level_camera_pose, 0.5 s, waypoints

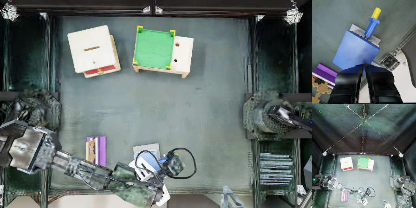R 219 643 -233, -13 75 65, 9 66 -75, 40. L -15 726 -192, 0 100 0, 60 0 -80, 0. Camera 884, 2 100 6, 100 -2 0
R555661192487575565509566425040 L496681202500600500560500420000

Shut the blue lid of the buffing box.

R555661192487576564509565425040 L496683200501600500558499418000
